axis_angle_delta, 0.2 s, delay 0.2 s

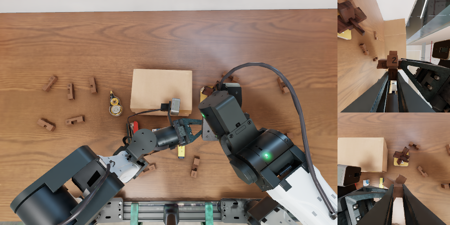R 267 -121 187, 51 0 -86, -1 -100 -1, 18. L 247 -96 160, 31 -95 0, -3 -1 100, 17. Camera 145 4 705, 25 1 -97, 0 -100 -1

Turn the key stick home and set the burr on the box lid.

right position: -0.1 -0.3 0.0; rotation: 0.03 0.00 -1.00 21.3; gripper: 0.0
left position: 0.2 0.0 0.0; rotation: -0.27 -0.20 0.94 0.8; gripper: 0.0
